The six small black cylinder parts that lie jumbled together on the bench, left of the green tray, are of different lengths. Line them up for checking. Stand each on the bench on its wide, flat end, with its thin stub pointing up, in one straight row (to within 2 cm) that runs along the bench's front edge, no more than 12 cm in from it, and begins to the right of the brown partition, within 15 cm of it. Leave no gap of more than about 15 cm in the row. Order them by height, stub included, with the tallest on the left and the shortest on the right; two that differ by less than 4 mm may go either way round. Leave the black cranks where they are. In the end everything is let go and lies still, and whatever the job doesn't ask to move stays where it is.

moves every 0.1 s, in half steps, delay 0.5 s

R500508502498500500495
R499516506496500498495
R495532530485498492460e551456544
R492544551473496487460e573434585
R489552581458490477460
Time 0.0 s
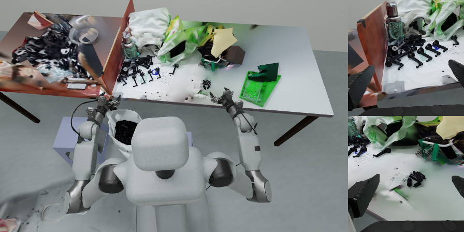C561 R563747435467529590594499535101e602756283 L402740425521524595598499478100e381755268

R486556605447488472466
R505550615445488468477e563224725
R511546578458492477489e528288658
R541556599445494468500e483232697
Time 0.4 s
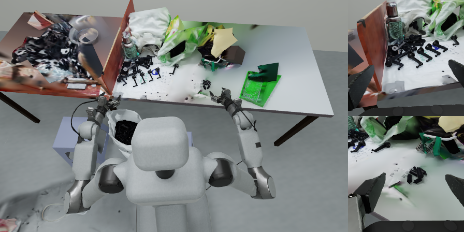C561 R562752439467537587594499535077e607750289 L402740425521524595598499478100e381755268

R566554606444496465500e449222700
R582556612444498463500e412226703
R611538603456504461500e417256664
R640514596470510460500e428286623
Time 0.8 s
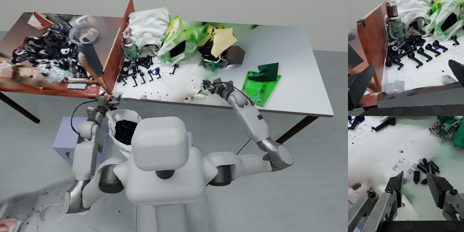C561 R553759452464558573589499545037e620728315 L402740425521524595598499478100e381755268

R648486583486514466500e443322578
R627472565497512473500e461370540
R582476536502508484500e482434514
R527494509
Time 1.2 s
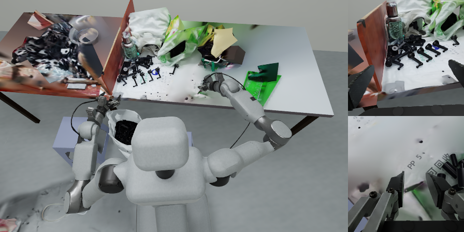C561 R540772458458575552583508555034e617707339 L402740425521524595598499478100e381755268

hold
hold
hold
hold
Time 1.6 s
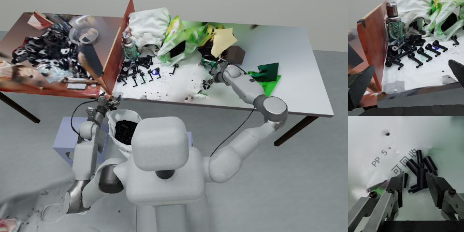C561 R556773469472584546586501551034e609683352 L402740425521524595598499478100e381755268

R498508504
R497518506
R500532502
R502538500498498500500e484490516
R502534498e482484516
R508524499
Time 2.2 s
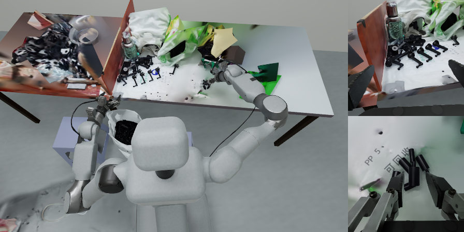C561 R558772470474585546586499551034e608681353 L402740425521524595598499478100e381755268

R504512500
R500508500
R500506500500500500476e489484507
R500502500500500500476e487478507
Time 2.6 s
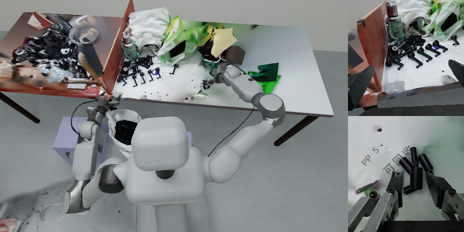C561 R557778470472585545586500551034e606681355 L402740425521524595598499478100e381755268

R504500498500500498484
R502498500500500500492
R502502498500500500492
R502502498500500500492
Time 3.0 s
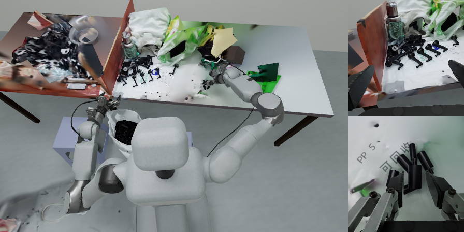C561 R557780471473585545586500551031e605680356 L402740425521524595598499478100e381755268

hold
hold
hold
hold
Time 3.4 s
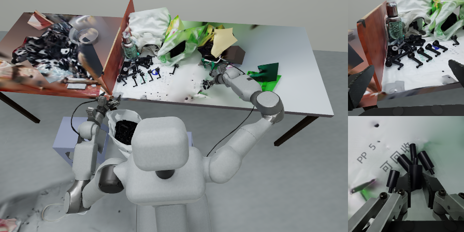C561 R557780471473585545586500552019e604678357 L402740425521524595598499478100e381755268

hold
hold
hold
hold
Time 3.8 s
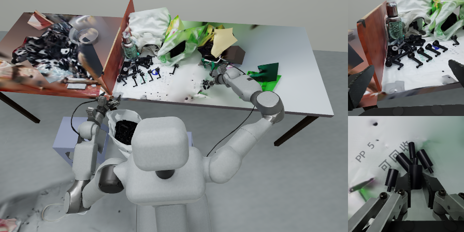C561 R558780470473585546586500551019e604678357 L402740425521524595598499478100e381755268

R500494500
R500488500
R498482500500496498490
R496482498498492496490e487472507
R483488492497474492490e472466517
R473494487498458486490
R470500484500444484490
R462500480500434484490
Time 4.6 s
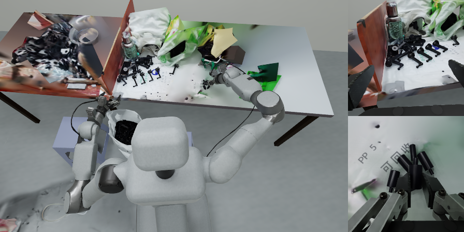C561 R557779470473585545585500552019e603677357 L402740425521524595598499478100e381755268

R462500482500432486490
R460502481499430488490
R464506482501432492490
R462504484503432494490e456538535
